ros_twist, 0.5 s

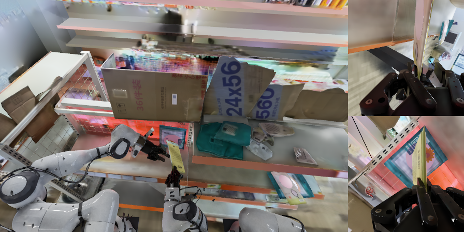R 302 50 190, 97 -3 -25, -17 66 -73, 8. L 354 104 221, -19 -80 -57, 16 -60 78, 46. Camera -94 75 1138, 65 -1 -76, 2 -100 3

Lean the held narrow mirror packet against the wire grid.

right_twist: {linear: {x: 0.000, y: 0.000, z: 0.000}, angular: {x: 0.00, y: 0.00, z: 0.00}}
right_gripper: {position: 0.000}
left_twist: {linear: {x: -0.010, y: -0.047, z: -0.032}, angular: {x: 0.09, y: 0.02, z: -0.02}}
left_gripper: {position: 0.035}
